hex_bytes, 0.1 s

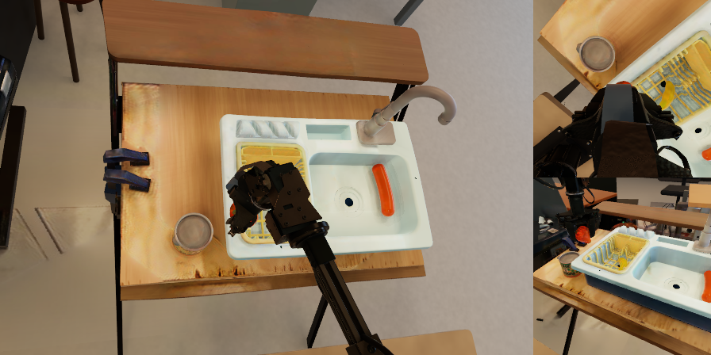R 147 620 174, -2 100 0, 58 1 82, 34. Camera 738, 26 90 34, 96 -28 0

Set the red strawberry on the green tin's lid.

87A76185F8047F87F1FFF
